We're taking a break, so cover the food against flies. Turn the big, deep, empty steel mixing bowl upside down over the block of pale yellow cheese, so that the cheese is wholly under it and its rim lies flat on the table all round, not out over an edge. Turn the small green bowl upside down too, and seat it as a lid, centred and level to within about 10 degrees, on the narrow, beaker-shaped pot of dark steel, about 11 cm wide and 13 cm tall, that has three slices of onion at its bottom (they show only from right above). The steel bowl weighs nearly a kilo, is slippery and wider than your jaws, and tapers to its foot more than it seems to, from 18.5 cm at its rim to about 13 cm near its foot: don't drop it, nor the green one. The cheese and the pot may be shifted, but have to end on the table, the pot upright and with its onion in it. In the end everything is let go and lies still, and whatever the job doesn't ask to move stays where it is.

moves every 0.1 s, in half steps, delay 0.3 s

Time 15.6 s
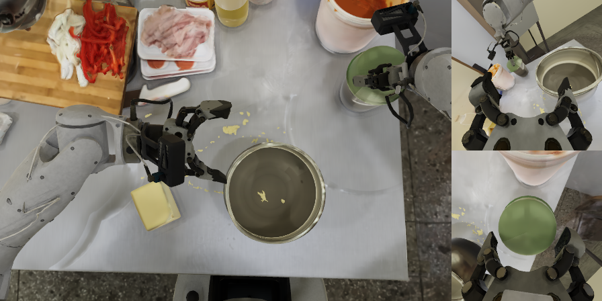C581 R567677316486592537596504526120e613625224 L494646273599515498490551414120e382636212

hold
hold
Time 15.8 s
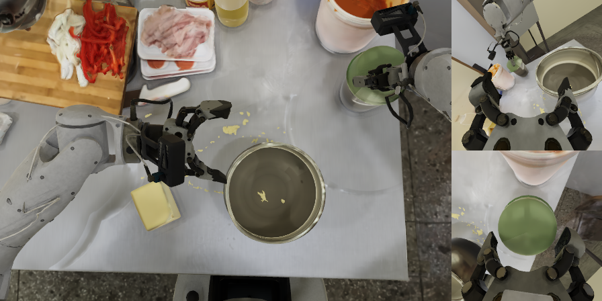C581 R567677316486592537596504526120e613625224 L494646273599515498490551414120e382636212

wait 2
R500488500
R500478500
R498452496502498502500 L504502502
R495432489504496504500 L506504503498500500500e501486510
R486430464509484513500 L517510510490502497500e511490523
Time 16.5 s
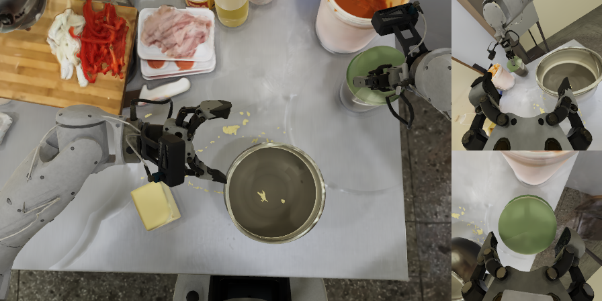C581 R567676316486592536596504526120e613625224 L494646273599515498490551414120e382636212

R477440439514472520500 L524518517482504496500
R474458408517464524500e563494405 L538526521477506493500
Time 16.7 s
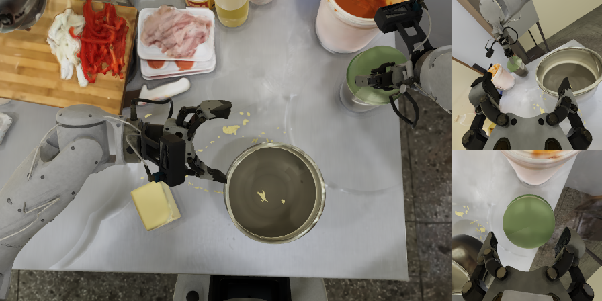C581 R566672315485592536596505527120e614623223 L494646273599514498491550414120e382636213

R471470390519458530500e564494385 L543530525473506493500
R473482384519458530500 L538532521472506497500
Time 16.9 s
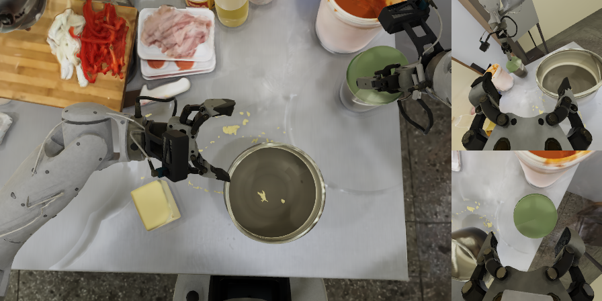C581 R563664310476589538593510535120e618622219 L496647274599513496490547412120e384635215

R475488386519458528500 L530532518474504499500e534496538
R473506388522456523500 L497538494477502511500e496472514
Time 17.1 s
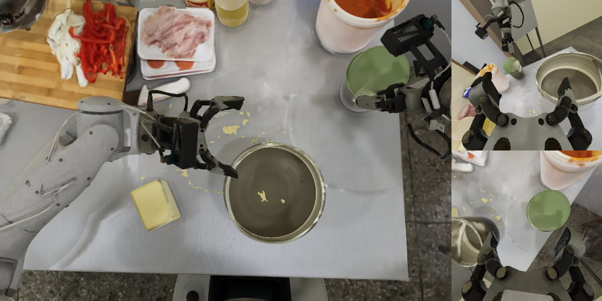C581 R559659300460583540585516550120e624622209 L500649276599510493490538408120e388638219

R472522392524456519500 L465546470479500526500
R472544392524454515500 L434546448484498536500
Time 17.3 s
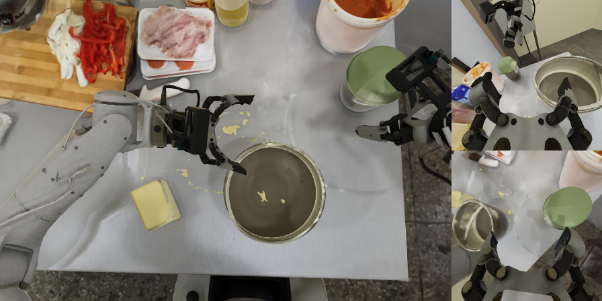C581 R554657289444574538573521565120e629621197 L504652278599507490488529405120e392639223

R472554396525454513500 L417548432487500543500
R471554402521458510500 L415544432487500541500
